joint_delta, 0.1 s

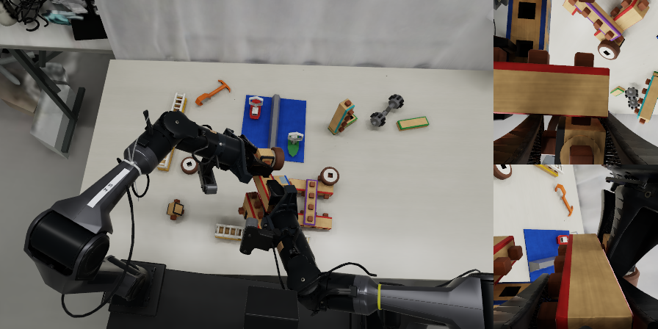R joints 87 81 -47 -77 58 35, 197 -2 260, 84 33 -43, 48 -10 87, 43. L joints -21 88 -63 -61 60 -117, 263 21 265, 4 -83 -56, 83 34 -44, 43. Camera -38 35 950, 39 3 -92, 11 -99 2

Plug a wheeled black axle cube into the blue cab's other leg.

R493493499515484479457 L510487541442482555457
